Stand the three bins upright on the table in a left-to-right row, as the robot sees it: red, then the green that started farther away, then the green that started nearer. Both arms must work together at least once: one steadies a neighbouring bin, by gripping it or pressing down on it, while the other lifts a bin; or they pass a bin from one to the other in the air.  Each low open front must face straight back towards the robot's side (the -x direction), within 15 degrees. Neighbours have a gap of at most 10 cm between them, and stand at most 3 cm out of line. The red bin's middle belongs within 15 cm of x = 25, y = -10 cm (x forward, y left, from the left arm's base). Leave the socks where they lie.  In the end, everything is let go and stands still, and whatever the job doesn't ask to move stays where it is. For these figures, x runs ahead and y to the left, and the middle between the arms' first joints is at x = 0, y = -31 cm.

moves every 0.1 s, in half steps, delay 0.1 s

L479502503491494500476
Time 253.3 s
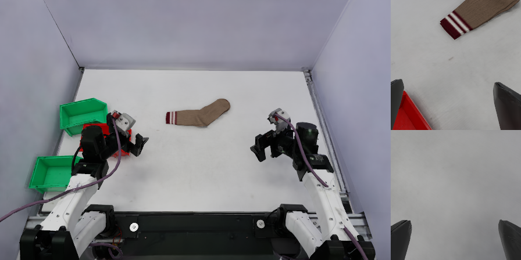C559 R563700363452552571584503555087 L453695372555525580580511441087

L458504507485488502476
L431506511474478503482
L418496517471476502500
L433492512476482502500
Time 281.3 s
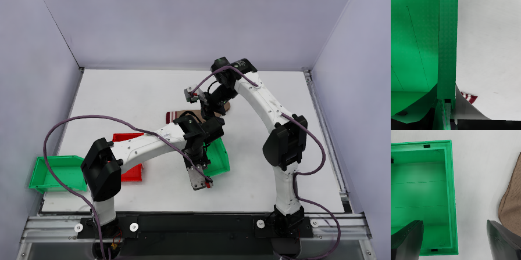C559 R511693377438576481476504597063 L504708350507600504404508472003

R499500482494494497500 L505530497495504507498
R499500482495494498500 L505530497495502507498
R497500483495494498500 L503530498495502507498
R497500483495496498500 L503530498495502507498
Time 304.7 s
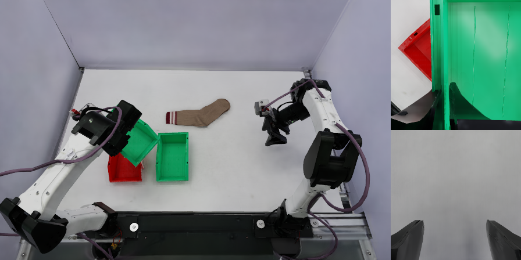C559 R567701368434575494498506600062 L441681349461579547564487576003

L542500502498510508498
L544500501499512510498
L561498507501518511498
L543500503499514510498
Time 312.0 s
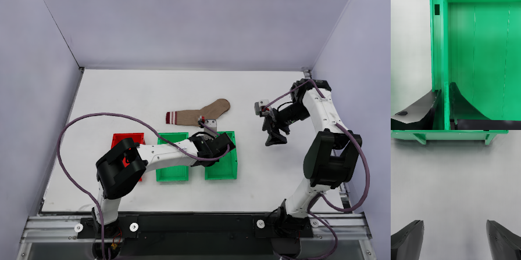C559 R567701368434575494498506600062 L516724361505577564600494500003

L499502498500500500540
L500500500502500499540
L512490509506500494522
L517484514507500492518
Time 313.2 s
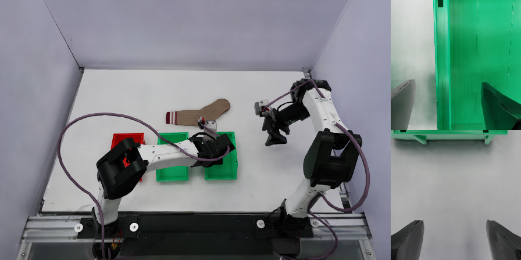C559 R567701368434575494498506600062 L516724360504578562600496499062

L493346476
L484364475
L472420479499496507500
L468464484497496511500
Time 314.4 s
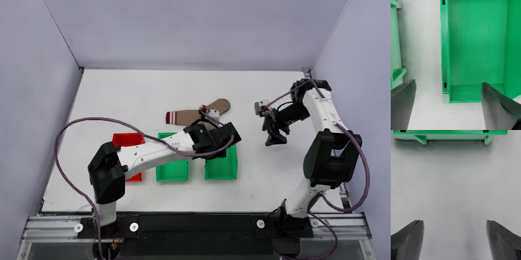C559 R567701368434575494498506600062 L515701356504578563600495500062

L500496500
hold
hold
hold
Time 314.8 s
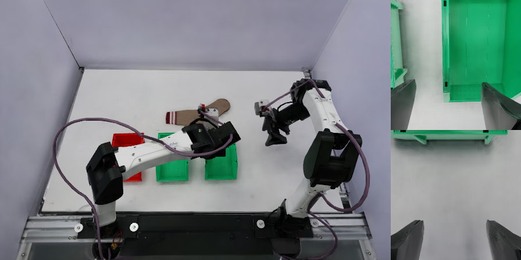C559 R567701368434575494498506600062 L515700356504577563600494500062

hold
hold
hold
hold
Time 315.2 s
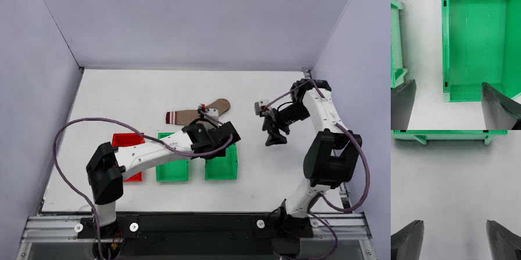C559 R567701368434575494498506600062 L515700356504577563600494500062

hold
hold
hold
hold
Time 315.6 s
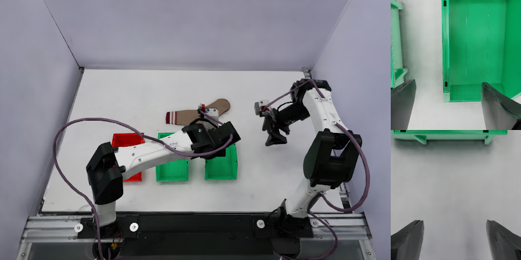C559 R567701368434575494498506600062 L515700356504577563600494500062

hold
hold
hold
hold
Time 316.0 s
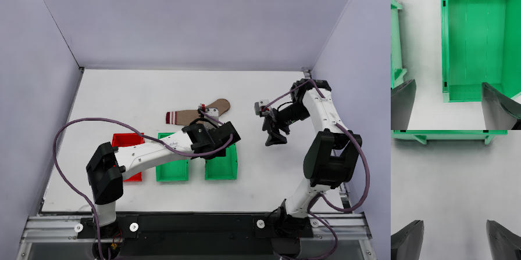C559 R567701368434575494498506600062 L515700356504577563600494500062

done
